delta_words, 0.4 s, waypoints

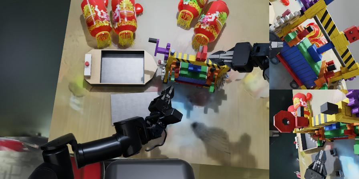R 266 850 316, -74 64 20, -28 -2 -96, 0. L 142 1065 261, 41 26 88, 75 45 -48, 0. Camera 1162, 0 97 24, 100 0 0

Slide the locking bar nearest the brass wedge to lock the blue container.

R right 4 up 4 near 24 tipnear 2 cw 7 tipleft 6 L down 1 tipaway 0
